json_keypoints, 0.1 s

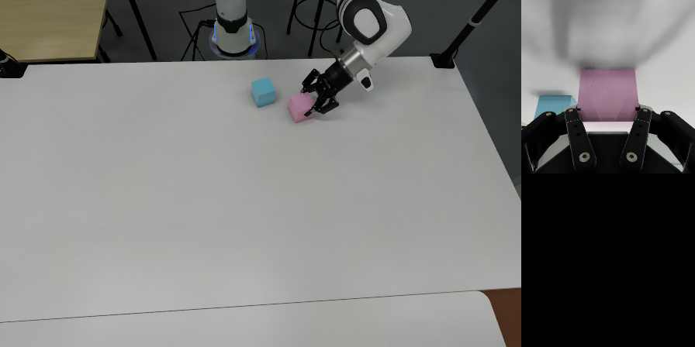R 445 256 35, 27 -65 -71, 92 39 -1, 58. Camera 1020 117 753, -42 2 -91, -3 100 3
{"arm": {"points": [412.2, 334.6, 120.0, 408.8, 240.8, 35.6, 480.8, 271.2, 35.2]}}

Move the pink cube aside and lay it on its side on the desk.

{"arm": {"points": [414.5, 338.4, 117.3, 430.3, 252.0, 33.3, 465.2, 266.8, 33.2]}}
